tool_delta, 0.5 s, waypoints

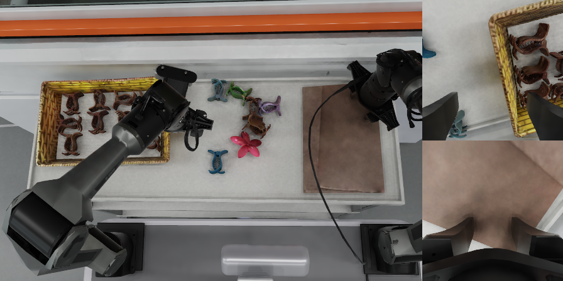R 265 906 312, -2 100 4, -46 -5 89, 51. L -154 829 262, -10 98 18, -97 -14 22, 79. Camera 846, -9 96 25, 100 9 0

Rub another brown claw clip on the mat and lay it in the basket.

R502489502505501498499 L478327483502458543501
